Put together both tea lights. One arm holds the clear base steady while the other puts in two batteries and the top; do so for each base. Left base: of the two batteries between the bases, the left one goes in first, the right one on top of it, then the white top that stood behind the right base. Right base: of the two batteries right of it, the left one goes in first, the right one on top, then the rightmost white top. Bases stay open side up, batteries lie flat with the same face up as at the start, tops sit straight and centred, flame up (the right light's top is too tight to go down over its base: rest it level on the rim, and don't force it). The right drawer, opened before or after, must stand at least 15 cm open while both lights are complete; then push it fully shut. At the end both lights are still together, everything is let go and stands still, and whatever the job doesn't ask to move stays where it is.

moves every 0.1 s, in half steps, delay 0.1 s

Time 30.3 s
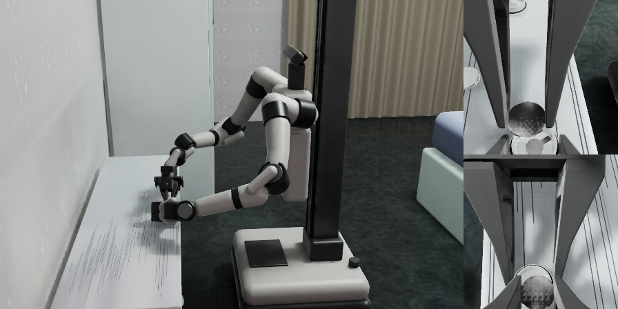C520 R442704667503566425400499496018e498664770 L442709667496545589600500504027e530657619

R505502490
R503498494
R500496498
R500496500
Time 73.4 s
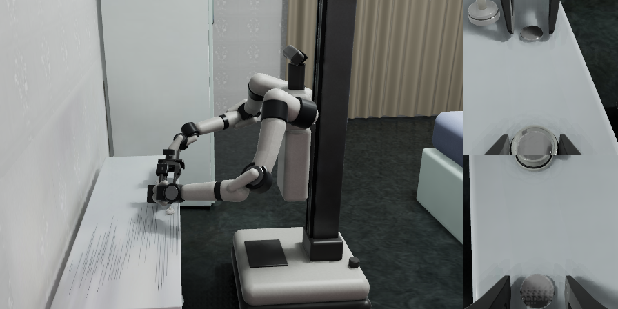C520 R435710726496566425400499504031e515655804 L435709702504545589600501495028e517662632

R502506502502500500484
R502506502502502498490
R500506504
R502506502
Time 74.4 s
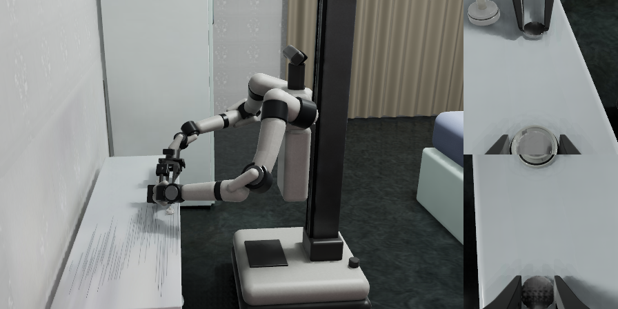C520 R436709727497568426400501505018e515654804 L435709702504545589600501495028e517662632

R496486498
R496486498
R494486497
R496488500
R498492500
R498494500
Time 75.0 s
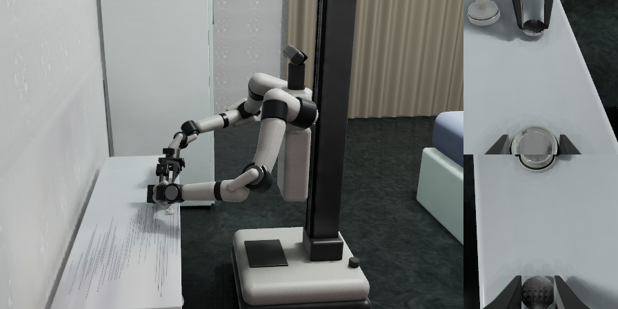C520 R436708726497567426400500504018e515654804 L435709702504545589600501495028e517662632

R498496502
R498496502
R498496500
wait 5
R503472494
R505448488
R511450467
R519472450
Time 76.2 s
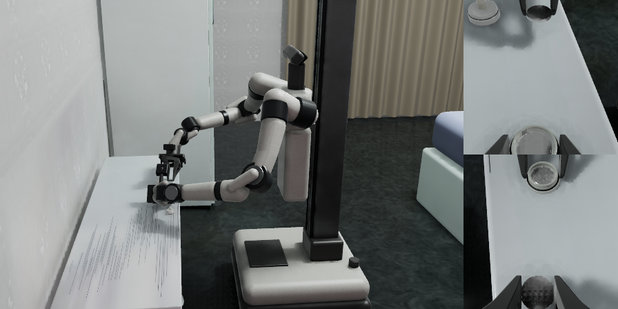C520 R436702724497567426400500504018e515652805 L435709702504545589600501495028e517662632

R527490446498498500500
R529500446
R520500456
R520502462
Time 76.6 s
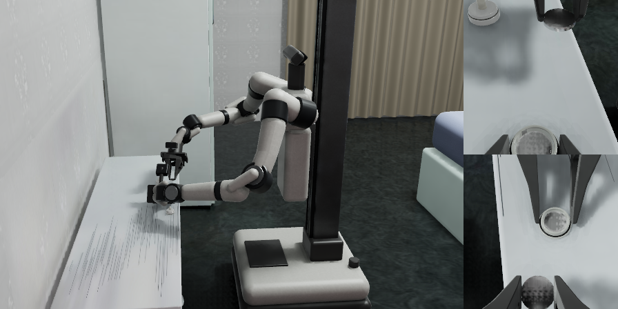C520 R440699715496567425400499505018e514653804 L435709702504545589600501495028e517662632

R505506468
R490510477
R490510477
R491512485
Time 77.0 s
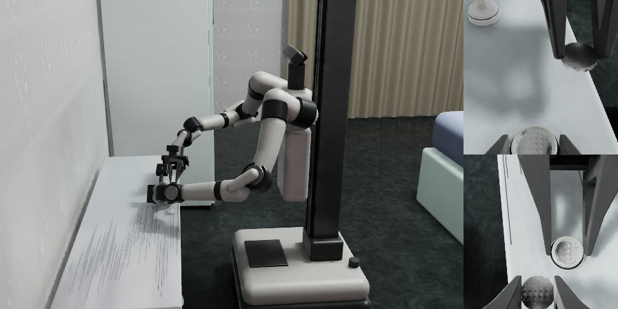C520 R441700709496566425400499504018e512656801 L435709702504545589600501495028e517662632

R493510487
R495510487
R495510487
R495510487
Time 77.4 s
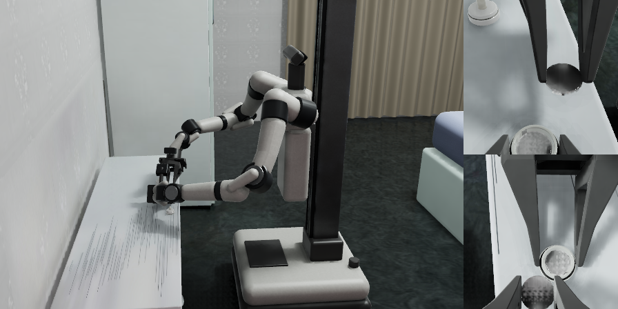C520 R439701706496566425400498504018e510657798 L435709702504545589600501495028e517662632

R495508489
R499506494
R502504496
R504504498
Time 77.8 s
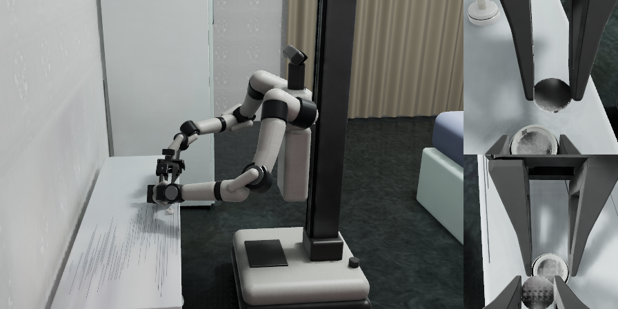C520 R438702705495566425400498505018e509658797 L435709702504545589600501495028e517662632

R504504500
R504504500
R504504500
R504504500
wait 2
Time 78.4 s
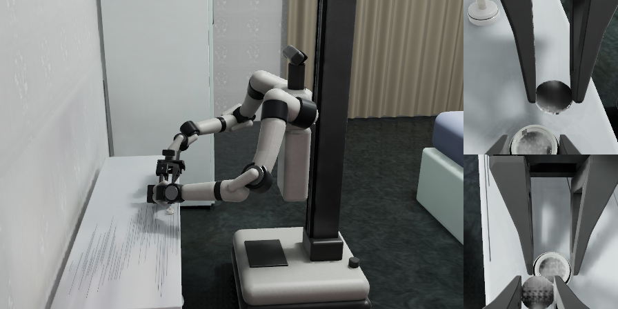C520 R438703705496566425400499504018e509658796 L435709702504545589600501495028e517662632

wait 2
R497502492
R491504487
R492502483
R491500485
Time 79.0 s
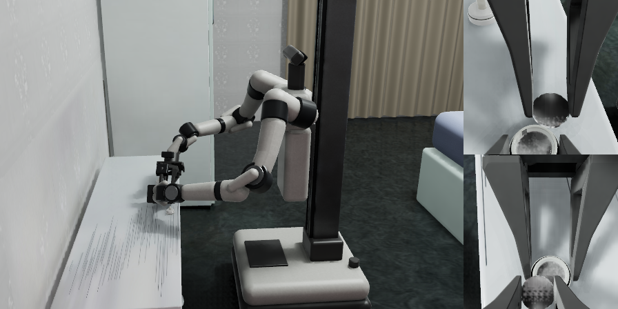C520 R437704703496566425400499504018e508659795 L435709702504545589600501495028e517662632

R495498491
R495500491
R493500489
R493500487
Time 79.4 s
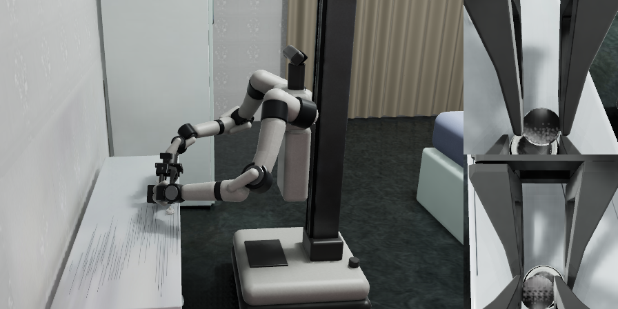C520 R436705701496566425400499504018e507660793 L435709702504545589600501495028e517662632

R497496494
R498496498
R498496500
R498496500
